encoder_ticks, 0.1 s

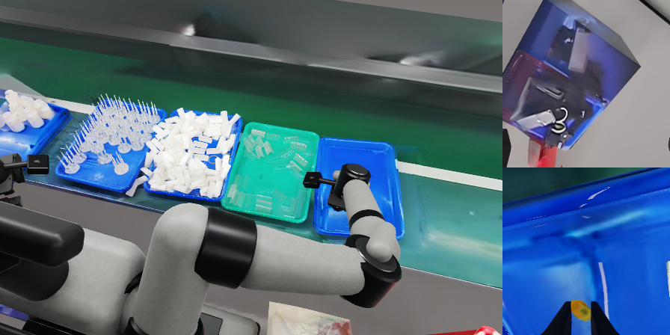R joints -39 60 -53 -83 -12 14 -61, 438 -387 39, -1 0 -100, 99 -11 -1, 11. L joints -91 110 -108 -131 14 41 -48, 176 371 187, 0 -1 -100, -82 -57 0, 89. Camera -69 -275 932, 53 15 -83, 27 -96 0
1599,2732,1448,1106,1907,2211,1352,11,1018,3295,814,563,2203,2513,1498,89

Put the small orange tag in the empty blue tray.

1602,2723,1453,1117,1901,2207,1355,0,1018,3295,814,563,2203,2513,1498,89
